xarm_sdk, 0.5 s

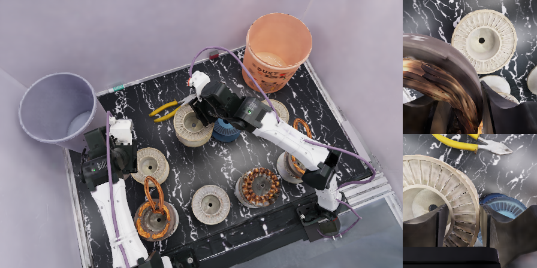R 450 25 226, 61 36 -70, 48 -88 -3, 38. L 359 303 225, 39 -16 -90, -35 -94 2, 34. Camera 122 145 1045, 29 -11 -95, -33 -94 0
right.set_servo_cartesian([449.6, 24.6, 226.0, -177.4, -45.4, 26.8])
right.set_gripper_position(365)
left.set_servo_cartesian([359.4, 302.9, 224.8, 178.8, -25.2, -19.9])
left.set_gripper_position(333)

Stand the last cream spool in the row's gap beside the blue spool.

right.set_servo_cartesian([469.6, 52.4, 172.4, -179.8, -44.8, 32.1])
right.set_gripper_position(0)
left.set_servo_cartesian([359.2, 302.9, 225.0, 178.8, -25.1, -19.9])
left.set_gripper_position(0)
